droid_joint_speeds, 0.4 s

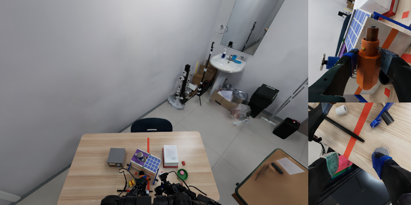R joints -5 60 -47 121 63 -15 -32, 152 -75 127, 25 52 -82, 45 -81 -38, 45. L joints 2 -37 65 91 44 29 8, 214 13 128, 76 -62 -22, -42 -20 -88, 30. Camera -86 -20 1222, 70 -3 -71, -3 -100 2

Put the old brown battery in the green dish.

[0.43, -0.57, 0.44, -0.04, 0.53, -0.61, -1.08, 0.50, 0.00, 0.00, 0.00, 0.00, 0.00, 0.00, 0.00, 1.00]
